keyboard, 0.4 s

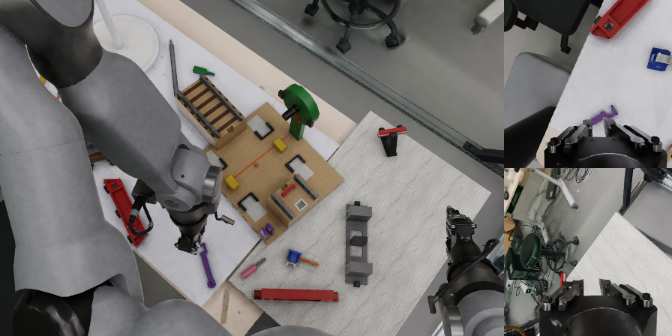R 376 837 241, 18 66 73, 15 71 -68, 22. L -118 951 199, -4 98 -17, 24 18 96, 16. Camera 1016, 0 93 37, 100 0 0

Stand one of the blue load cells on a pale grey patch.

R> x1 L> a35 r32 w70 i10 e10 j7 x1
